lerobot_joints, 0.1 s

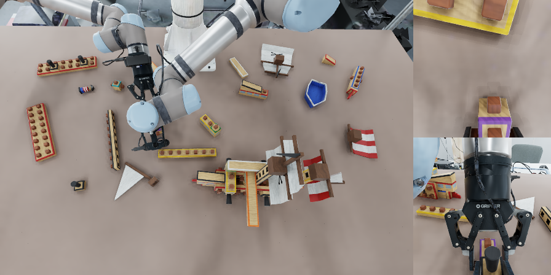R joints 3 -76 100 -52 36 68, 371 -159 76, 83 15 -54, 19 -98 1, 31. L joints -30 -172 -24 -111 -137 -77, 415 -147 21, -45 -9 -89, 20 -98 0, 54. Camera 803 7 704, -42 7 -91, 6 100 5
{"right_j1.pos": 3.0, "right_j2.pos": -75.7, "right_j3.pos": 100.0, "right_j4.pos": -52.4, "right_j5.pos": 35.9, "right_j6.pos": 68.1, "right_grip.pos": 35, "left_j1.pos": -29.8, "left_j2.pos": -172.3, "left_j3.pos": -23.5, "left_j4.pos": -110.8, "left_j5.pos": -137.1, "left_j6.pos": -77.0, "left_grip.pos": 61}

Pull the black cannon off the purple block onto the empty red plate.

{"right_j1.pos": 3.0, "right_j2.pos": -75.7, "right_j3.pos": 100.0, "right_j4.pos": -52.4, "right_j5.pos": 35.9, "right_j6.pos": 68.1, "right_grip.pos": 0, "left_j1.pos": -29.7, "left_j2.pos": -172.1, "left_j3.pos": -24.0, "left_j4.pos": -110.9, "left_j5.pos": -136.7, "left_j6.pos": -77.2, "left_grip.pos": 77}
